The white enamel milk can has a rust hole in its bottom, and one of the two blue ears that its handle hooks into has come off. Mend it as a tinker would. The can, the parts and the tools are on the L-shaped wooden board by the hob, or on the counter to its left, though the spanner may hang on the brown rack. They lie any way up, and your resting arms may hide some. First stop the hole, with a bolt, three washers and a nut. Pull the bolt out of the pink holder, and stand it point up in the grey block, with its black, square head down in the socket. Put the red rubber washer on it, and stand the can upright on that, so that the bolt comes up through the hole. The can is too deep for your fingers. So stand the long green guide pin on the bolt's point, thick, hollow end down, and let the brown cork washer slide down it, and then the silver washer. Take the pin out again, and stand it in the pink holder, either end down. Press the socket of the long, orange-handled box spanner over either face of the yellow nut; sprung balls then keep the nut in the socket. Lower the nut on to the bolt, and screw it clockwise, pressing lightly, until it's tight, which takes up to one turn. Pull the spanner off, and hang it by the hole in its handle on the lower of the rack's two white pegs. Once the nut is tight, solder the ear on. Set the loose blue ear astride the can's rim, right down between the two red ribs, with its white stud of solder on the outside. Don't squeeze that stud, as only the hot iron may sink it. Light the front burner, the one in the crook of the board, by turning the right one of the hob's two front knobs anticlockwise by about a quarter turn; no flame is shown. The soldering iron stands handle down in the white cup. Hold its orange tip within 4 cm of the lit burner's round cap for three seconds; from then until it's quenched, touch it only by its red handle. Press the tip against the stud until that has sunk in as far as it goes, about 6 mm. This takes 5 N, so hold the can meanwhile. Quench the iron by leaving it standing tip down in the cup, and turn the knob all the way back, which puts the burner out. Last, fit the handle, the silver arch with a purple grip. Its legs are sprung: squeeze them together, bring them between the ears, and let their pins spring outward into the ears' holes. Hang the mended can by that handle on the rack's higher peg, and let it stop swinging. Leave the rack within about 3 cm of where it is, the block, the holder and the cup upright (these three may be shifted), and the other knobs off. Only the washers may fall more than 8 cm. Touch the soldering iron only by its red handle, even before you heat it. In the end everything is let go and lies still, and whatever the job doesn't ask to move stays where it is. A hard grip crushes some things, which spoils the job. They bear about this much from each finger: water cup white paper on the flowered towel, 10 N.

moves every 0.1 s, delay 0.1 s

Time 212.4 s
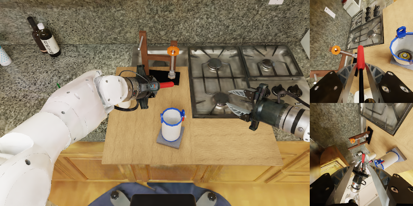C555 R555643353432535565496587450043e601600230 L501659379552563558506565424020e445577268

R498498500 L530492487512514494490
L530491488512514494490
L529494488511513494490
L530493488512513494490
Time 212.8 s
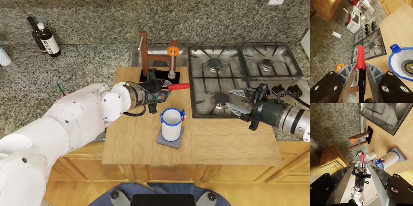C555 R554643353432534565495587450043e603602229 L514655374568547556498577437020e444577269

Re507510497 L530494488512514494490
Re508511497 L529495488511514495490e496506519
R499497500 L518498493506508497490e495505513
L516495495505507496490
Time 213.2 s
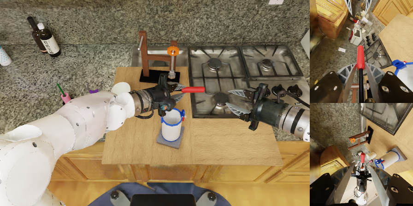C555 R554642353432534565496587451043e604604229 L524653369580535549494586449020e444579275

L518492495507508496490
L517495494507507496490
L512496496505505497490
Re505507499 L510497496503505498490
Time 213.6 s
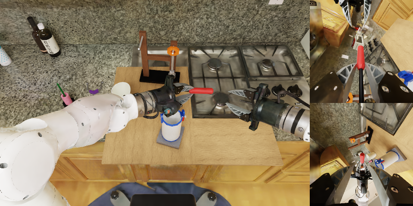C555 R554642353432534565496587451043e605605229 L530651367586527544494590457020e443581279

Re505507499 L510495497504504498490
L509495498504503498490
L507497498503503499490
L506497499503503499490
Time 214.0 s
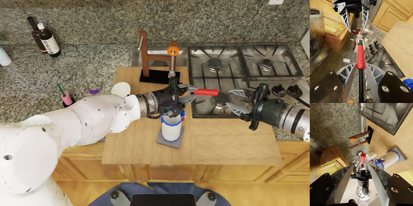C555 R554642353432534565496587451043e605606228 L534650366589523540493592462020e443582282

L507496499503503498490
L507497498503503498490
L504497499
L502498501
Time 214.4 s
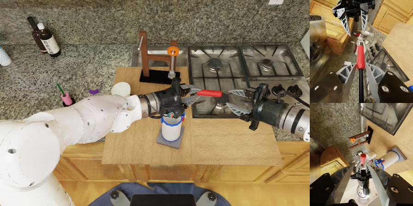C555 R554642353432534565496587451043e606606228 L536650365590520538494593465020e443583284

L501497502
L500498501
L500498501
L500498501
L500498501
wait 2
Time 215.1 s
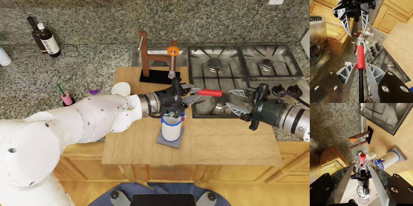C555 R554642353432534565496587451043e606607229 L536649365591520538494594465020e443583284

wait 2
R490505507500501500500
R482510513501502499500
R482509508
R485508507
R486506510500501500500
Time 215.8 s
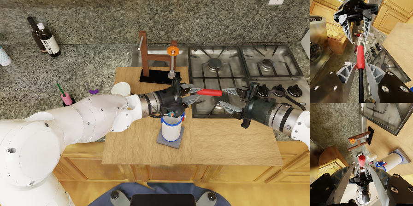C555 R549645358434534567496587452043e607607232 L536649365591520538494594465020e443583284

R488506507
R490505504
R492504506
R491504505
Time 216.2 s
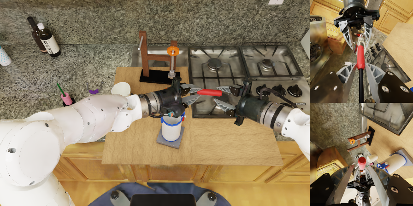C555 R546647361435534568496587452043e609608235 L536649365591520538494594465020e443583284

R494503503
R495502502
R495502503
R494503504
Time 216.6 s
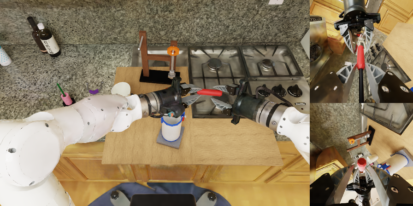C555 R544648362435534568496587452043e610609238 L536649365591520538494594465020e443583284

R494503505
R495502503
R498501501500500501460
R499501501500500500460
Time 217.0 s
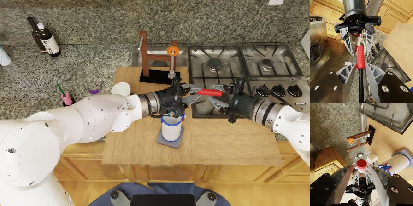C555 R543648364434534568495587452029e611609239 L536649365591520538494594465020e443583284

R499501500500499500472
R499500500500500500481
R499500500500500500481
R499500500500500500481
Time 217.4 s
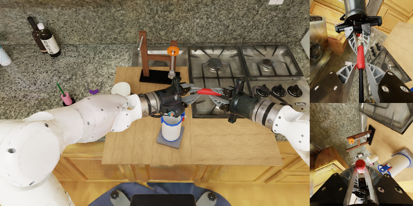C555 R543649364434534567495587451020e611609240 L536649365590519538494594466020e443583284

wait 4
L501500499500501500516
L501500499500501500516
L501501500500500500513
L499501502
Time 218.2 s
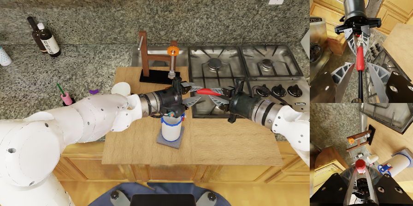C555 R542649364434534567495587452020e611609240 L536649365591519537494594466035e443583284

hold
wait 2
L488498495
L476495490
L468492489
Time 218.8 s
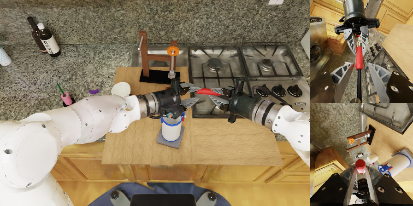C555 R542649364434534567495587452020e611609240 L532649363591520537494594466035e440583282

L467492489
R513506505498502496490 L479494493e477501487
R526511511497504492490 L492497499e485503495
R524509511498504493490 L500498499
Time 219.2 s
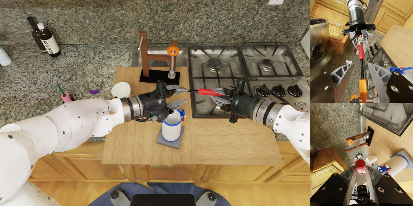C555 R547651365438539568499586450020e610608240 L523647360590520538494594466035e433582277

R524510510498504493490
R529512511497505491490
R534513514496506490490
R521508509498503494490
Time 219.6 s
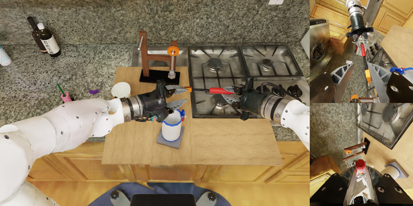C555 R558655370447548570505584446020e609606242 L524646360591519538494594466035e431583277

R521509509498503494490 Le493502500
R527512511497505491490 Le493503500
R534514513496506490490
R521509508498503494490
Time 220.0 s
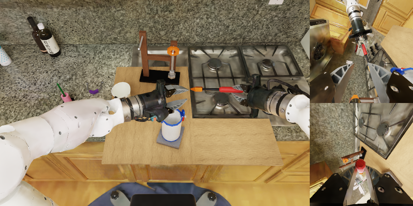C555 R568660374457556571510581442020e607603245 L524646360591519538494594466035e430583277

R522510509498504493490
R527512511497505491490
R533514513496505490490
R522509508497503494490
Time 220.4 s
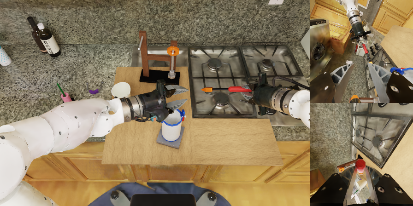C555 R578664378468563571515577438020e606601249 L524646360591519538494594466035e430583277

R522509508498504494490
R528511511497505491490
R533514513496505490490
R521509508498503493490
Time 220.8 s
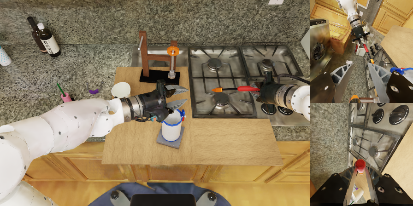C555 R589668382479568570519573434020e604599254 L524646360591519538494594466035e430583277

R522510508498504493490 Le494502500
R528511511497505492490 Le494502500
R533514513496505490490
R521509508497503493490
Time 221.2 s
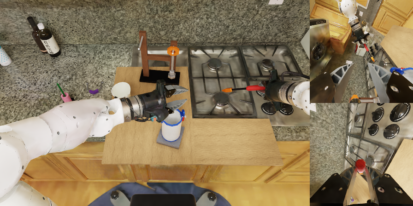C555 R599673386491572568522568430020e602597260 L524646360591519538494594466035e429584277

R514514508498503494490
R514520512498503494490
R509517508498502496490
R500515506
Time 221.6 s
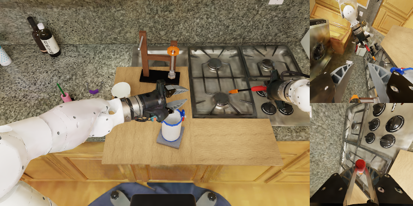C555 R604679389498575566524565427020e600597267 L524646360591519538494594466035e429584277

R493515506
R492518504
R496510502
R496507502
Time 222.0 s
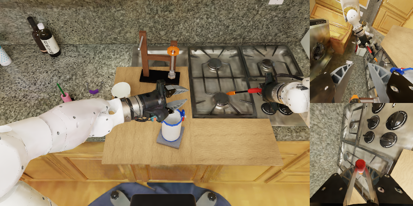C555 R602685391498575566524565427020e600598270 L524646360591519538494594466035e429584277

R496507503
R496509502
R497507502
R496506502
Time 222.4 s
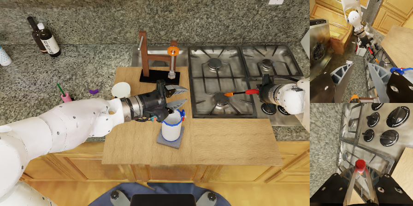C555 R601687392499575566524565428020e600599272 L524646360591519538494594466035e429584277

R496505502
R497506502
R498505502
R499502501
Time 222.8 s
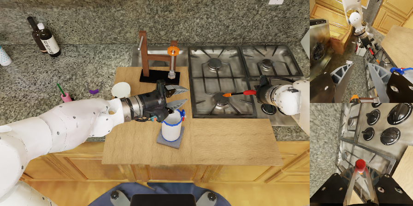C555 R600690393499575566524565428020e600599273 L524646360591519538494594466035e429584277

hold
hold
hold
L491505489495499500540
L483510478491499499540
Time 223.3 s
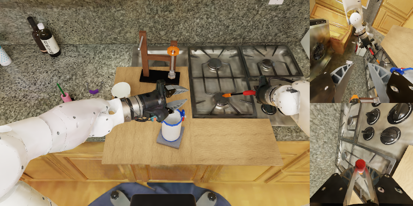C555 R599690393499575566524565428020e600600273 L523648358590521537494593463048e428584275

L482508479493498499536
L481510481491498499516
L479512478488498498506e480504480
L477514478487497498500e476507478
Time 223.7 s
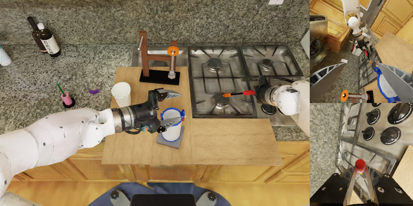C555 R599690393499575566524565428020e600600273 L515653349590525535496587450083e423583268

L478515478485496497500
L477517480484496497500
L483513488489497498500
L484514491488497498500e482510492
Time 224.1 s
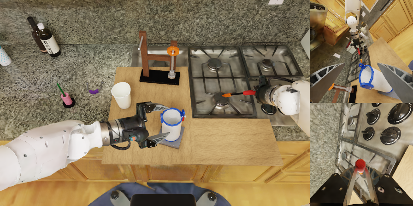C555 R599690393499575566524565428020e600600273 L507659341589529534501575434083e417585262

L482519488483497498500e478512492
L482520491480496497500
L483521495480495497500
L485523501481495497500e486512510
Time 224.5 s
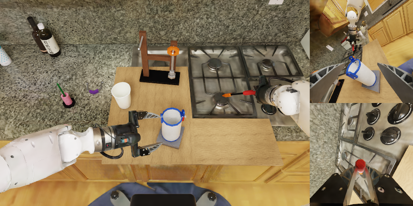C555 R599690393499575566524565428020e600600273 L501668337589535529506554416083e412589262

L487524505481496498500e481517514
L492520510481496497500
L494521514481496497500
L497523519481496497500
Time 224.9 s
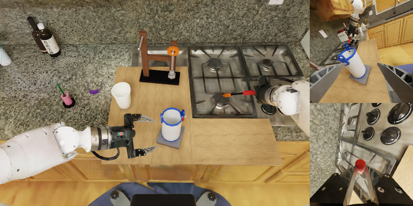C555 R599690393499575566524565428020e600600273 L497677339589540523512528405083e409593270

L499523524481496497500
L504519528484497498500
L508516532486498498500
L508511525491499499500
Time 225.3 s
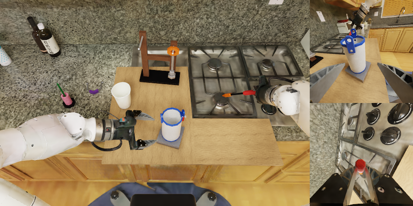C555 R599690393499575566524565428020e600600273 L498686350589542517517502402083e409599282

L503505513497499499500
L501501503
hold
hold
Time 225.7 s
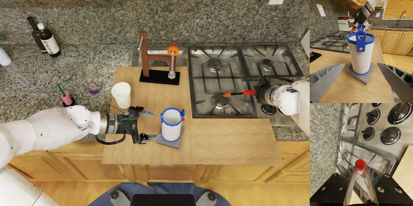C555 R599690393499575566524565428020e600599272 L499687353589542516518500402083e410601288

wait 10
R505489496
R511478492
R515471491
R516470491
R503476486503496505490
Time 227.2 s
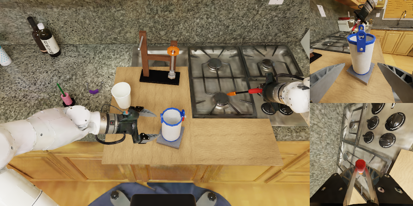C555 R604680389499575566525564427020e601598266 L499687353589542516518500402083e410601288

R491482480504493509490
R481491475504491513490
R474494476505490514490
R482498485503494510490
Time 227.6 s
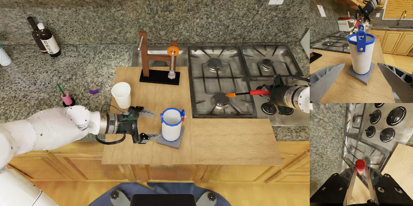C555 R598675380480570568524571434020e605600256 L499687353589542516518500402083e410601288

R481498485503493510490
R476498479504491512490
R483500485503494509490
R481496485503493510490
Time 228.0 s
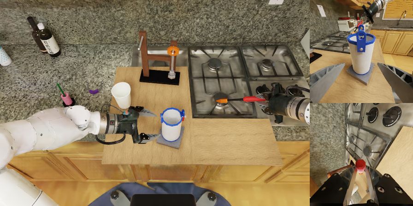C555 R590675373464564568520577439020e609605249 L499687353589542516518500402083e410601288

R476497479504490513490
R482500485502494509490
R483498488502495508490
R483497486503493509490
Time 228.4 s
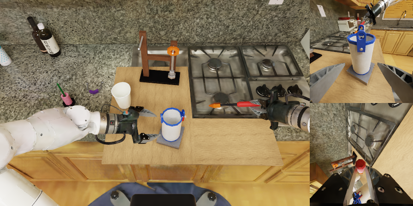C555 R583674367450556566516581444020e611609245 L499687353589542516518500402083e410601288

R484500485503493509490
R488498491502496507490
R489499492501497505490
R490498493501497505490
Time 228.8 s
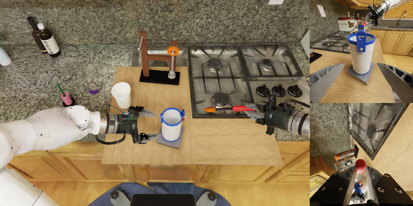C555 R578673362440549564513584448020e613612243 L499687353589542516518500402083e410601288

R491500493501497504490e506513495
R493500494501497504490e506514495
R492499495501497504490
R494499496501498504490
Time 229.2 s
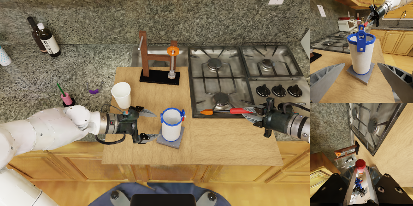C555 R575673359435545561511585449020e614615241 L499687353589542516518500402083e410601288

R494500496501498503490
R494500496501498503490
R496500497
R498500499e503507498
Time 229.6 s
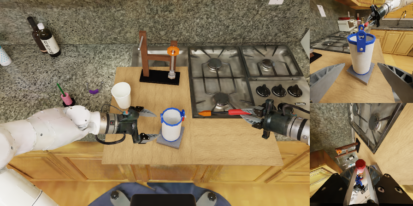C555 R574673358433543561509586450020e614616241 L499687353589542516518500402083e410601288

R498500500e502506498
R498499500
hold
hold
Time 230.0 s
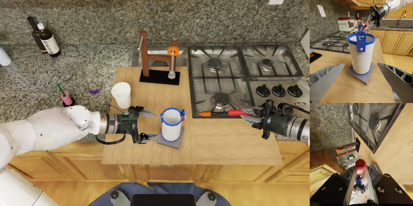C555 R574673358433542561509586450020e615617240 L499687353589542516518500402083e411601288

hold
hold
R492500499 L511505503
R487500498 L521509505
R490499498 L518507502
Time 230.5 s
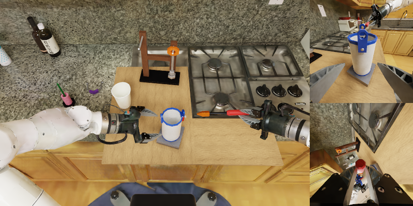C555 R570673357432542560509586450020e615617240 L503689354589542517519500402083e412602290

R493499498 L514505501
R492499499 L514506503
R491499498e501504496 L515506502
R495499499e502505496 L509504501
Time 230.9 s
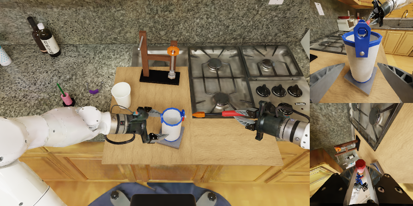C555 R567673357433542561509586450020e614617239 L508692355589542517519499402083e415602294

R497498500 L508503501
L508503501
L508503501
L507502501
